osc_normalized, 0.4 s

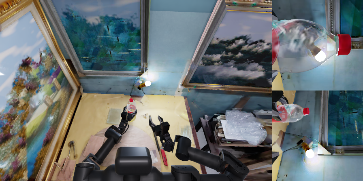R 407 -144 365, 93 33 -18, 34 -94 0, 61. L 598 30 211, 94 -35 0, -35 -94 0, 82. Camera -78 -8 1236, 65 0 -76, 3 -100 2

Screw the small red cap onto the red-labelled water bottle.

[-0.001, 0.000, 0.000, 0.000, 0.000, 0.000, -0.17, 0.212, 0.056, -0.147, -0.005, 0.002, 0.002, -0.13]
